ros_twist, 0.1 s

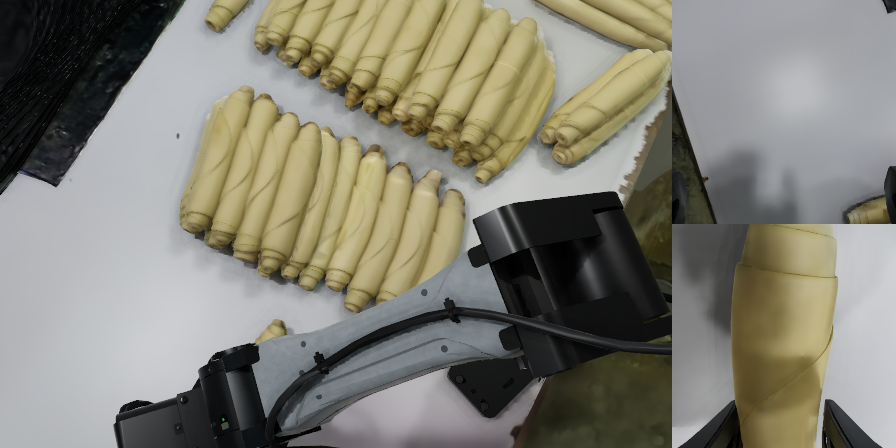R 152 61 46, 15 8 -98, 92 34 17, 42. L 276 277 296, 45 0 -89, 3 -100 2, 98. Camera 61 9 796, 22 -20 -95, -66 -75 0

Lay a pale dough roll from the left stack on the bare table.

right_twist: {linear: {x: 0.001, y: 0.001, z: 0.004}, angular: {x: 0.03, y: -0.01, z: 0.00}}
right_gripper: {position: 0.040}
left_twist: {linear: {x: 0.000, y: 0.000, z: 0.000}, angular: {x: 0.00, y: 0.00, z: 0.00}}
left_gripper: {position: 0.098}
